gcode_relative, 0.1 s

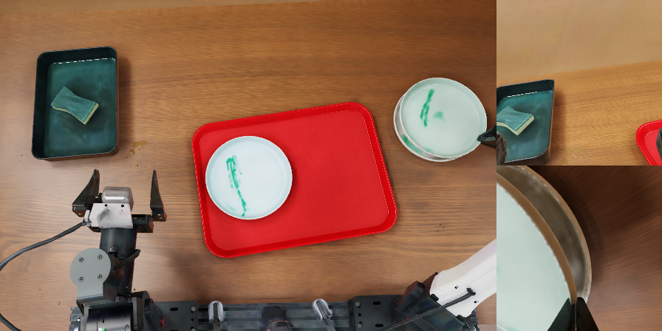R 343 -456 61, 23 32 -92, -53 -75 -40, 3. L 242 258 185, 100 -2 -9, -3 -100 -9, 97. Camera 41 43 888, 30 0 -95, -3 -100 -1

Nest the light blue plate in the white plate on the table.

T1 G91 G1 X0.8 Y0.0 Z-2.8 A-0.2 B0.0 C0.0 S0.0
